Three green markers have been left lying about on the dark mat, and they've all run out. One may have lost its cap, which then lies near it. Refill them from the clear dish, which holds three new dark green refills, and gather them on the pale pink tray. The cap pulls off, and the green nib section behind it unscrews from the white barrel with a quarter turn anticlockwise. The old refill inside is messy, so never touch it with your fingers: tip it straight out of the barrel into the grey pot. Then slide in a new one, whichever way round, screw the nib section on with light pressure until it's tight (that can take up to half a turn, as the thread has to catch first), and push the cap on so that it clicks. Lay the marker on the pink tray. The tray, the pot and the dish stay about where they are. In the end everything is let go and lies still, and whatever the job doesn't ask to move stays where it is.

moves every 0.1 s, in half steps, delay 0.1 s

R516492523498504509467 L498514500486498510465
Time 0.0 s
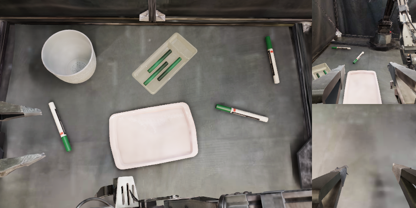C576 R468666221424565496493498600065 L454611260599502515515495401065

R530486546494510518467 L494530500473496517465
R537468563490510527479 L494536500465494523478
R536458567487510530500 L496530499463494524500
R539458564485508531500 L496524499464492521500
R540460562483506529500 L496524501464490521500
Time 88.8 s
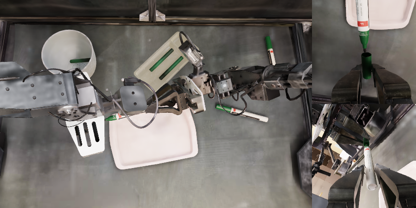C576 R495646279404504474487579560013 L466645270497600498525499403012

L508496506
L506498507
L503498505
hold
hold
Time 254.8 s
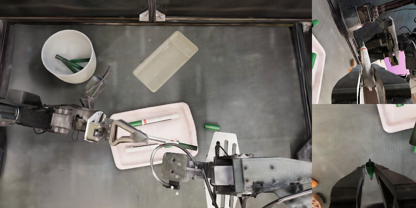C576 R538652248505600508512491599010 L495646263599497486493404474012

R507468554498510499491
R497480538498506500491
R481484523
R470488512
R468492510
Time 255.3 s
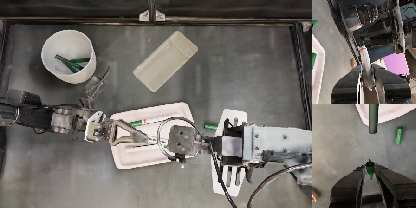C576 R537650254507600507515492599010 L495646263599497486493404474012

R471494509
R475494508
R477494508
R478494510
R476494510
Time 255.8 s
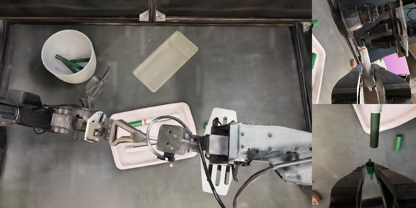C576 R533650254507600507515492599010 L495646263599497486493404474012

R482494509
R487492507
R491494506
R493494506
R495494505
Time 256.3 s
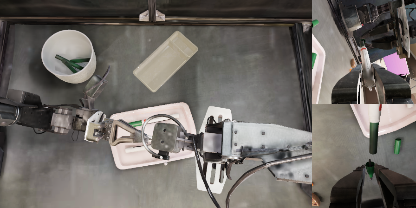C576 R532649255506600507515492599010 L495646263599497486493404474012

R497496503
hold
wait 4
R498502500500504500491
R496506501501508498491
R495508503501512498491
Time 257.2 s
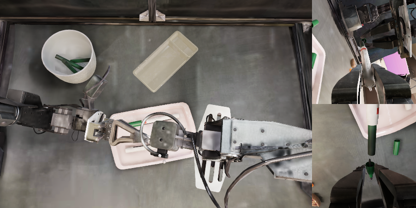C576 R531649255507600507517492598010 L495646263599497486493404474012

R495508503501512498491
R481504507500508500491
R471500509
R465498509
R465498507
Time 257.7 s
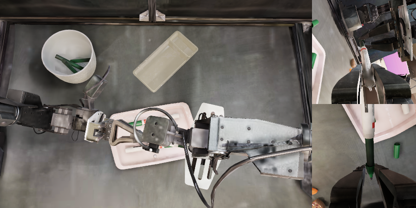C576 R525650257507600507521492597010 L495646263599497486493404474012

R463498507
R465498509
R475496506
R481496505
R483496504
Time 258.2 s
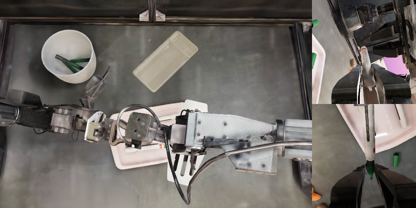C576 R519649258508599506522492597010 L495646263599497485493404474012

R483498504
R484498504
R486498503
R484498504
R484498504
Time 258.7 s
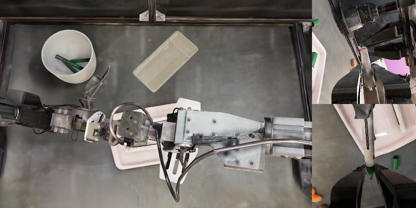C576 R517650259509599506522492597010 L495646263599498486494403474012

R484496502
R485494500 L502496500
R486494501 L503496497543502491490
R488494501 L503494497586500482490
R488494501 L503496497610500478490
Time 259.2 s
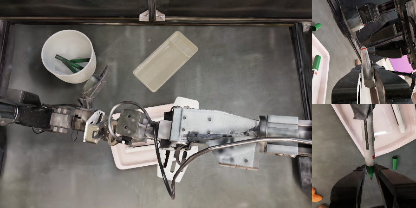C576 R517650259510599506522492597010 L495647263599497485491413452012

R487492497 L503494495616500479490
R486492495 L505494495616500477490
R488492495 L503494497616498477490
R491494496 L501496498614498477490
R493494496 L502496500614498477490
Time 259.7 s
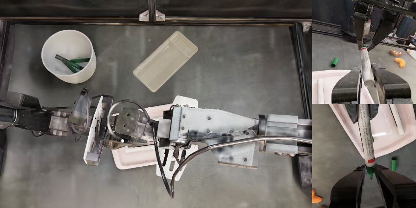C576 R516650260509599507522492597010 L495649263598496482482500402012

R495494495 L502498500614498477490
R495494495 L502498501614498477490
R497496495 L502498501612498478490
R497496495 L502502501612498478490
R497496495 L502500501614498477490
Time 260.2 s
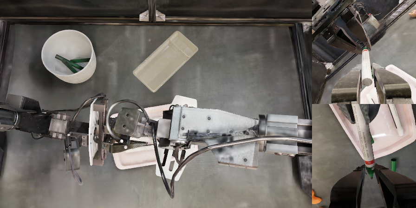C576 R516650260509599507522491597010 L495649264598496480489576436013

R497496495 L503504505614496477490
R496496493 L503504505612496478490
R497496495 L504502509612496476490
R497496495 L504502509568496485490
L505500511527496493490
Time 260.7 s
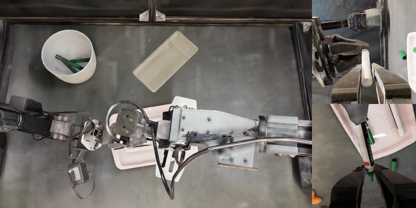C576 R515650259508599507521492597009 L495649264598499479504599516013

L505498511
L506496509
L506498509
L507496511
R500496502 L506498509
L506498507
R502498501 L504498507
R506498500 L504498507
R510498499 L506498507
R512500497 L504500507
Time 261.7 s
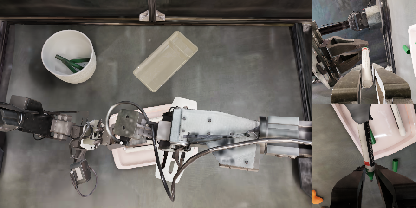C576 R516649259507600507522492597008 L495648265598499479505598518012

R512502497 L503500505
R510504498 L501502506
R508504498 L501502506
R508504498 L501502504
R507504496 L501502504
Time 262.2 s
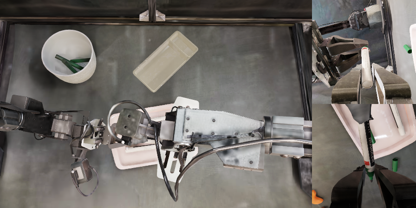C576 R516649259507600507523492597008 L496648265598498479505598518012

R507502496
R505502497
R505502497
R505504497
R506504499
R506504499
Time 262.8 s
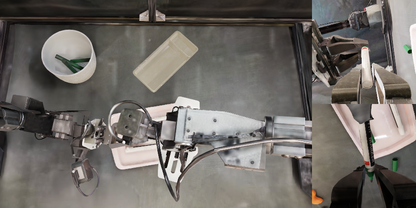C576 R516649259506600507523492597008 L496648265598498480505598518012

R504502499
R503500497
R503502497
R503500497
R504502499
R502500500500500498518
R502502500500500498518
R502502500500500498514
R499502502 L499500494
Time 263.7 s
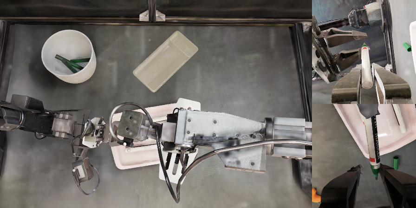C576 R517649258508599506522492597025 L496648267598498481505598517012

R497500505 L499500494
R497500503 L499500494
R497502505 L500500494
R511476503 L500500494
R526450506 L500500494
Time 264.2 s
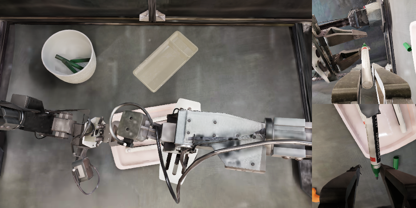C576 R518649258509599506522492597025 L496648267598498481505598517012

R545442515501498504500 L500500494
R559452530501496506500 L501500496
R564486542 L500500494456502507490
R564516548501500504500 L499502496411502516490
R554544542501498504500 L499500496388502520490
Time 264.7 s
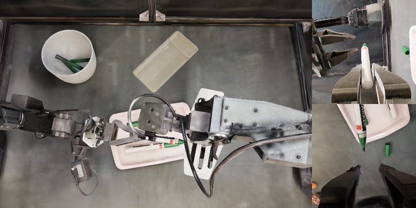C576 R529643262506600506519492598025 L496649266598497481501600491012

R544558536501496506500 L499500494384502521490
R539568531501496506500 L499496494427502514490
R536572528501494504500 L498494492470502505490
R534568527501496504500 L496496493
R531560523501496504500 L497496495
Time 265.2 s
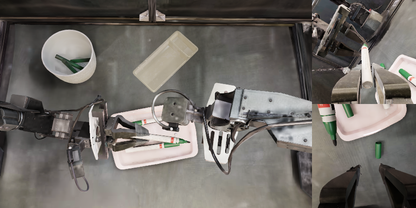C576 R537658269502600508514492599025 L496650266598496481492582443012

R526550520 L497494495
R518532514 L497496495
R516528513500500500500 L497496495
R517530510 L499498496
R517532510500498498500
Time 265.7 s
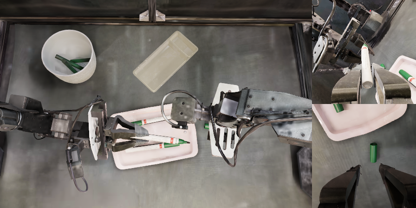C576 R540664271499600508512492599025 L496649265598496481492582444012

R513528511
R513526509
R513524509
R515524509500500498500
R515524509
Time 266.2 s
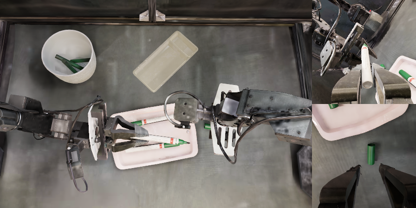C576 R541667272499600509510491599025 L496649265598496481492582444012

R510518508
R510514506
R509510504
R509510504
R507508504
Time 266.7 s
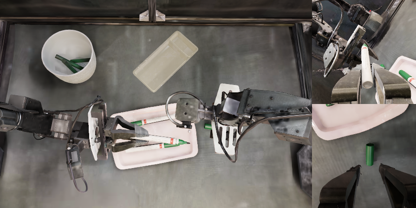C576 R542669273499600509510491599025 L496649265598496481492582444012

R507508504
R505506505
R504504501
hold
hold
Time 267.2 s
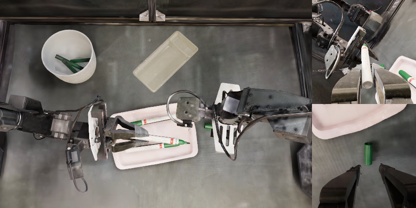C576 R543669273500600508511492599025 L496649265598496481492582444012

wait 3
R492522500
R484544500
R484548500
R489540499
R493526498
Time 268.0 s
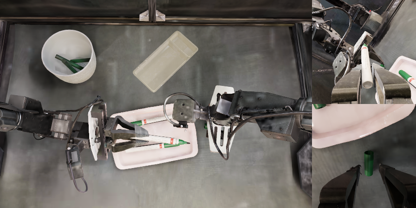C576 R541677274500600508511492599025 L496649265598496481492582444012

R495520497
R499512496
R499504494
R499504496500500502474
R499504496500500500474
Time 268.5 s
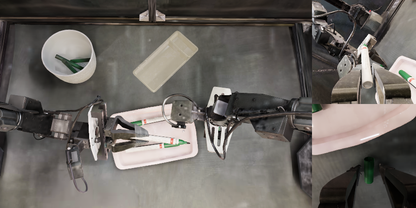C576 R540679274500600508511492599014 L496649265598496481492582444012

R500504498500500500486
R501504498500500500486
R501504498500500500486
R501474498
R499442496
R494418485
R483408475
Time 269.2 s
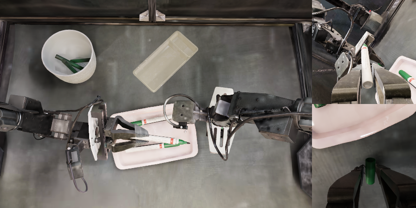C576 R542673273501600508511492599014 L496649265598496481492582444012

R478410460
R475414451
R476416446
R476416446
R461422452
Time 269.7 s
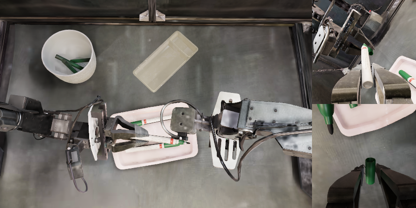C576 R539657263502600508511492599014 L496649265598496481492582444012

R448428457501496504490
R446450474
R456474488
R465486499
R469490500
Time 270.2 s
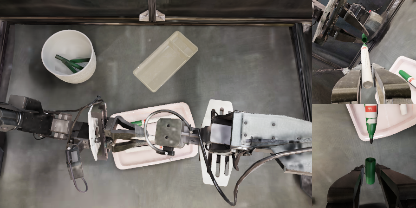C576 R531649258501600508510492599014 L496649265598496481492582444012

R473490499
R475492498
R474492496
R474492496
R479490497
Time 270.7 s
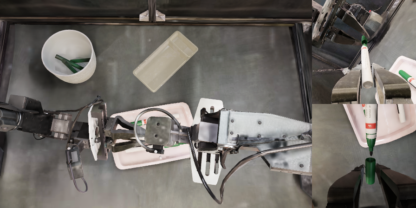C576 R527649259501600508510492599014 L496649265598496481492582444012

R484490496
R491492496
R491492496
R491490496
R491490496
